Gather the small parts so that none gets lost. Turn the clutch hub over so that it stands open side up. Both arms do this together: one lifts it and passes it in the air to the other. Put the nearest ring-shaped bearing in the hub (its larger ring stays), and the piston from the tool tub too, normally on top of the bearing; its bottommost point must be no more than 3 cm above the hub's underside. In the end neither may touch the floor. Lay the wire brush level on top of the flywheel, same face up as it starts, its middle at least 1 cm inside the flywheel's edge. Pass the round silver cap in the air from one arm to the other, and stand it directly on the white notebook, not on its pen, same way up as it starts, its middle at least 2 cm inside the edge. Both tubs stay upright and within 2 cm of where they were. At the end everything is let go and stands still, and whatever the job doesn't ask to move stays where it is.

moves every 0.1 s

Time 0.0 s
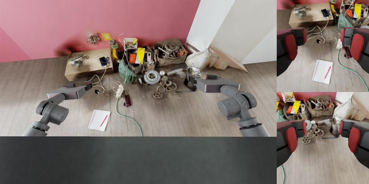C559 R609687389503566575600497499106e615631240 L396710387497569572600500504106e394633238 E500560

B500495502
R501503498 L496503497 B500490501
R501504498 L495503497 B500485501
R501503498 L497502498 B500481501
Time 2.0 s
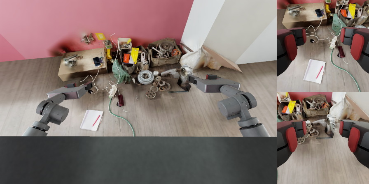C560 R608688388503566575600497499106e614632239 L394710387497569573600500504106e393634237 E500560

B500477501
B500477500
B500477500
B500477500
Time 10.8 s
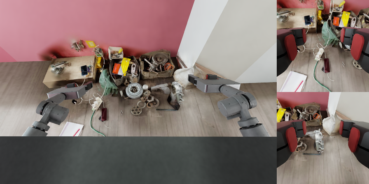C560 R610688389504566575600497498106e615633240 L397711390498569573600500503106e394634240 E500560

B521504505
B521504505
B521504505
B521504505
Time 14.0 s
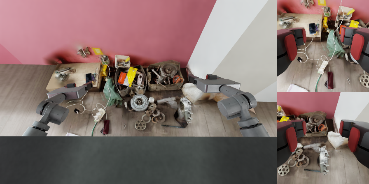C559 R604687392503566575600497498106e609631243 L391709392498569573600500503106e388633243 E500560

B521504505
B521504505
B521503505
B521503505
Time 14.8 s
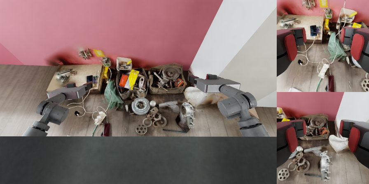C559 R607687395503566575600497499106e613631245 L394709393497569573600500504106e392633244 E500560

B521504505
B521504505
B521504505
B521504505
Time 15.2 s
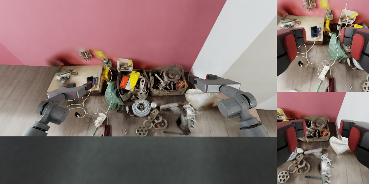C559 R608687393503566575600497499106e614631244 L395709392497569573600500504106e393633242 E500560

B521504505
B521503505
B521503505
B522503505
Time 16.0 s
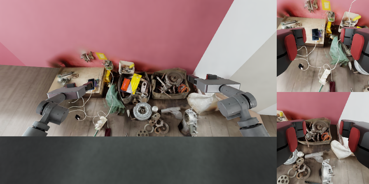C559 R608688392503566575600497499106e614632243 L394710391497569573600500504106e393634242 E500560

B521504505
B521504505
B521504505
B522503505
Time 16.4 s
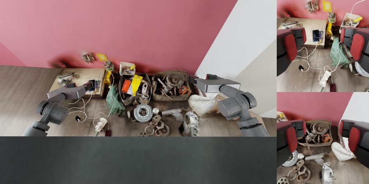C560 R605688389504566575600497498106e609632240 L392710390498569573600500503106e388634241 E500560

B522503505
B517503503
B512503502
B507504501
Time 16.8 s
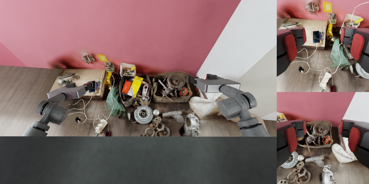C560 R611687388503566575600497499106e616632239 L397710387497569573600500504106e395633237 E500560

B504504501
hold
hold
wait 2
R496505489498506502500 L507498493498501498494
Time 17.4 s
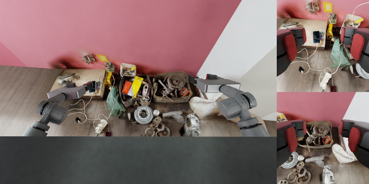C560 R611688387504567574600497497106e615632239 L398710386498569572600499504098e395633237 E500560

R492509479496512505500 L515496485495502495494
R489514467494518508500e472502493 L522495477492504493496
R484517459493523509500e466501494 L529493471491505491495
R483518455492525509500 L534493466489505490483
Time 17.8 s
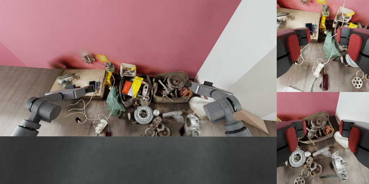C560 R606693375514573567596506473106e604633236 L406707378508576565600490500088e389633238 E500560

R484518454492526510500 L537493464488506489493
R482518454492526510500e468496502 L537493463488506488500
R482519453492526510500e478495506 L536491464488506488484
R484520453492526510500 L536492463488506489479
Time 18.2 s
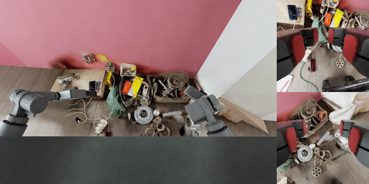C559 R596699354525583550577514438106e585628236 L418702361526583549596473494038e379628241 E500560

R483518455492525511500 L537491464488506489512
R483518454492525511500e485495509 L537491464489506488490
R482518455492526510500e498498512 L536490464489506488487
R484519453492526510500 L535490465488506489505
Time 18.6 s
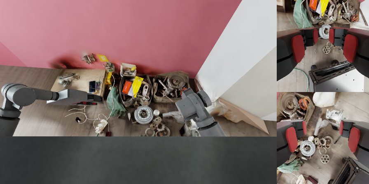C559 R588708333525593527540515410106e577626240 L436697344546584529588454491036e376626247 E500560

R483518454492526510500 L536490465488506489486
R484518456492525510500e504500507 L533492468490505490485e505499509
R484518456492524510500e505502503 L531492470490504490493e506500507
R486515464493520509500 L524494476492504492500
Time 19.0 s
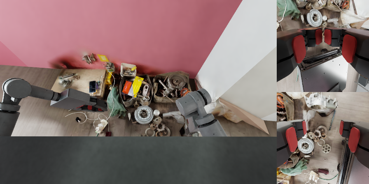C559 R581715314517598507504507400106e578626241 L448694331559579513580441493006e376625251 E500560

R489512470495517507500 L519494482494503494500
R491510476496513505500 L515496486496502496495
R492508480496511504500e512504500 L513497487496502496500
R496504490498506503500e513504501 L507498493497501497500
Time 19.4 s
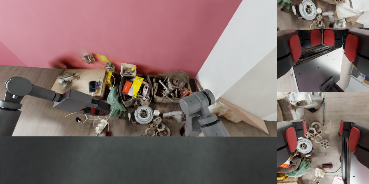C559 R577719305511599499485501401106e579626241 L454693325564576506577436495002e377625252 E500560

R499502497 L502499499
hold
hold
hold
R499498505501500500500e503501502
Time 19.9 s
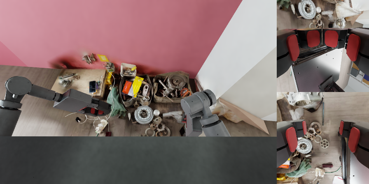C559 R577719304510600498484500401106e581627241 L454693324565576505576435495001e377625253 E500560

R497495516503500501500e514502508
R494493525505500502500e527503514
R491492526506500502500e537503519
R493495517504499501500e545500521
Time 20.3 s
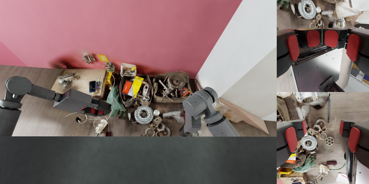C559 R574716313507600505484507401106e592627247 L454693324565576505576435495001e377625253 E500560

R497500500e546497522
R505504485497499499500e546494520
R511508474494500498500e540492518
R512509472494500498500e530492513
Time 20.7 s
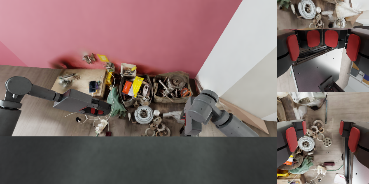C559 R575718308508600502485503401106e608625254 L454693324565576505576435495001e377625253 E500560

R510506481496501498500e518495507
R505502492e507498504
hold
hold
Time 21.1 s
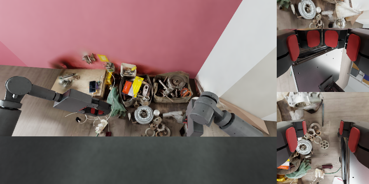C559 R579719303511599498484500401106e613625256 L454693324565576505576435495001e377625253 E500560

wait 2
R500508500e500507500 L500507500e500507500
R500515500e501514500 L500514500e500514500
R500518500e500518500 L500518499e500518499
R500518500e500518500 L500518500e500518500
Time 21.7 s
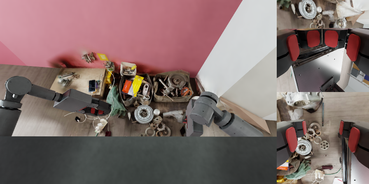C559 R577720304510599498484500401106e612625258 L453693325565576505576435495001e376625254 E500560

R500518500e500518500 L500518500e500518500
R500518500e500518500 L500518500e500518500
R500518500e500518500 L500518500e500518500
R500518500e500518500 L500518500e500518500
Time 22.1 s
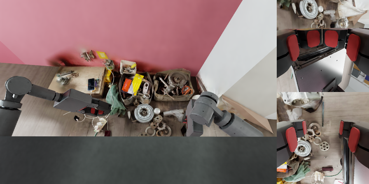C559 R581721308510599499486500401106e616626262 L456694327565576506576435497001e380626254 E500560

R500518500e500518500 L500518500e500518500
R500518500e500518500 L500518500e500518500
R500518500e500518500 L500518500e500518500
R500518500e500518500 L500518500e500518500
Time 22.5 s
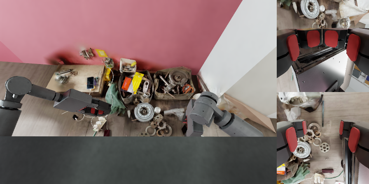C559 R576723307510599499485500401106e612627261 L452696328565576505576435496001e376628256 E500560

R501518500e500518500 L500518500e500518500
R500518499e500518500 L500518500e500518500
R500518500e500518500 L500518500e500518500
R500518500e500518500 L500518500e500518500
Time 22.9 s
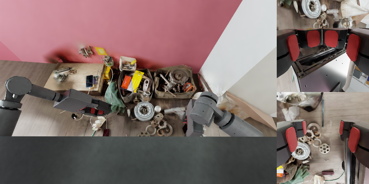C560 R577723306510599499485500401106e612627260 L453696326565576506576435496001e376628254 E500560

R500518500e500518500 L500518500e500518500
R500518500e500518500 L500518500e500518500
R500518500e500518500 L500518500e500518500
R500518500e500518500 L500518500e500518500
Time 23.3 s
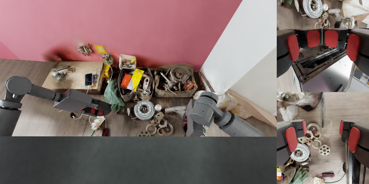C559 R580720308510599498484500401106e615625262 L456693330565576505576435495001e379625258 E500560

R500518500e500518500 L500518500e500518500
R500518500e500518500 L500518500e500518500
R500518500e500518500 L500518500e500518500
R500517500e500518500 L500518500e500518500
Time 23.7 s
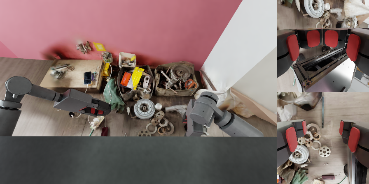C560 R577720307510599499484500401106e612625260 L453693328565576505576435495001e375626256 E500560

R500518500e500518500 L500518500e500518500
R500518500e500518500 L500518500e500518500
R500518500e500518500 L500518500e500518500
R500518500e500518500 L500518500e500518500
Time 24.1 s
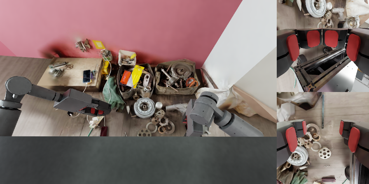C559 R574720305510599499485500401106e609625258 L450694326565576505576435496001e373626254 E500560

R500518500e500518500 L500518500e500518500
R500518500e500518500 L500518500e500518500
R500518500e500518500 L500518500e500518500
R500518500e500518500 L500518500e500518500
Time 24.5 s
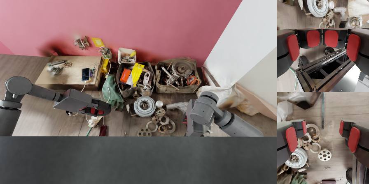C560 R578722307510599499484500401106e613627260 L454695328565576505576435495001e377628257 E500560

R500518500e500518500 L500518500e500518500
R500518500e500518500 L500518500e500518500
R500518500e500518500 L500518500e500518500
R500518500e500518500 L500518500e500518500
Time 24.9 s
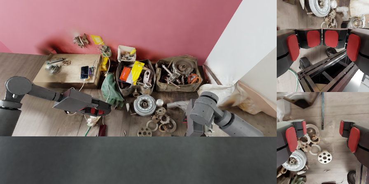C560 R578718303510599499485500401106e614623256 L455692323565576505576435496001e378624252 E500560

R500518500e500518500 L500518500e500518500
R500518500e500518500 L500518500e500518500
R500518500e500518500 L500518500e500518500
R500518500e500518500 L499518500e500518500
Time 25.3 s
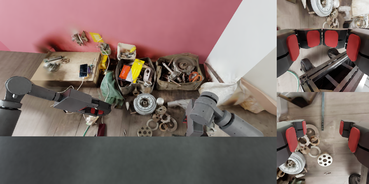C559 R579722307510599499485500401106e615627261 L455695327565576506576435496001e378628255 E500560

R500518500e500518500 L500518500e500517500
R500518499e500518500 L500518500e500518500
R500518500e500518500 L500518500e500518500
R500518500e500518500 L500518500e500518500
